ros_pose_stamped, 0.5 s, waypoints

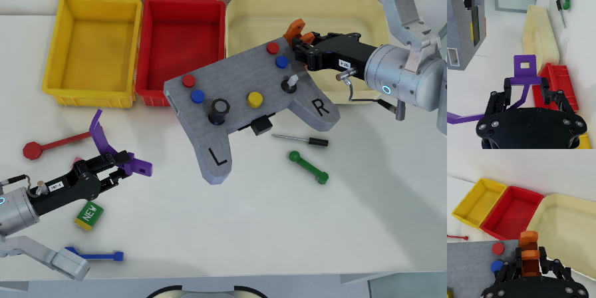R 544 -133 322, 65 50 -58, 51 -85 -16, 24. L 384 147 208, 50 -86 -15, -15 8 -98, 40. Camera 162 5 857, 37 -3 -93, 2 -100 3
right_pose: {position: {x: 0.5439, y: -0.1328, z: 0.3215}, orientation: {x: -0.864, y: -0.202, z: -0.419, w: 0.192}}
right_gripper: {position: 0.0239}
left_pose: {position: {x: 0.3837, y: 0.1471, z: 0.2079}, orientation: {x: -0.230, y: 0.721, z: -0.638, w: 0.140}}
left_gripper: {position: 0.0395}

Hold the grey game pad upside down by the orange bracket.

right_pose: {position: {x: 0.5442, y: -0.1324, z: 0.3257}, orientation: {x: -0.863, y: -0.202, z: -0.421, w: 0.192}}
right_gripper: {position: 0.0000}
left_pose: {position: {x: 0.3890, y: 0.1393, z: 0.2419}, orientation: {x: -0.034, y: 0.675, z: -0.657, w: 0.334}}
left_gripper: {position: 0.0000}
